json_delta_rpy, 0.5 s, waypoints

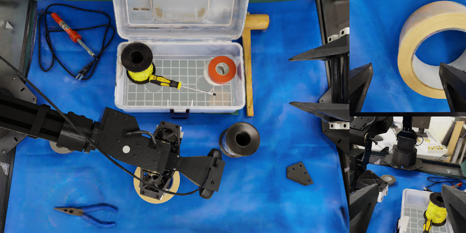R -2 -181 302, -1 100 2, 99 0 17, 63. L -116 37 72, 0 -1 -100, -96 26 0, 63. Camera -140 10 678, 21 0 -98, 1 -100 0

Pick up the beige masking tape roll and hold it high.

{"right": {"position": {"x": 0.0, "y": 0.0, "z": 0.1}}, "left": {"position": {"x": 0.4, "y": 0.7, "z": -29.4}, "rotation": {"roll": 1.5, "pitch": -0.5, "yaw": 0.0}}}
